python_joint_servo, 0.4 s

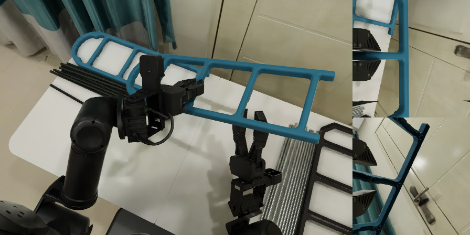R joints 5 -10 21 -85 -122 23 44, 477 -39 270, 78 33 53, 18 69 -70, 46. L joints -4 5 6 -133 70 71 48, 503 127 264, 78 -23 -58, 1 -93 37, 16. Camera 150 28 888, 35 16 -92, 42 -91 0
right.servo_j([0.089, -0.171, 0.358, -1.488, -2.136, 0.409, 0.765])
right.gripper.move(0.046)
left.servo_j([-0.062, 0.095, 0.096, -2.323, 1.226, 1.233, 0.844])
left.gripper.move(0.016)

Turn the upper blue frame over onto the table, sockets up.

right.servo_j([0.013, -0.180, 0.472, -1.458, -2.455, 0.468, 0.739])
right.gripper.move(0.045)
left.servo_j([-0.069, 0.162, 0.049, -2.325, 1.327, 1.159, 0.933])
left.gripper.move(0.000)
